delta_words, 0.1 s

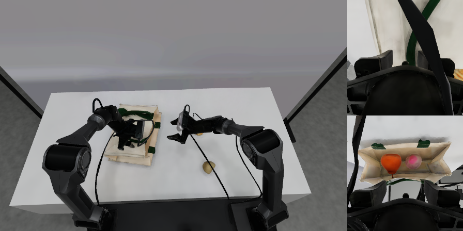R -7 826 455, -84 52 17, -20 -1 -98, 72. L -180 834 401, 26 97 -2, 23 -4 97, 41. Camera 987, 0 84 54, 100 0 0

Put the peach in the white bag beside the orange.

R right 0 tipaway 0 open 1 L left 13 up 27 near 3 tipaway 8 tipleft 1 open 1
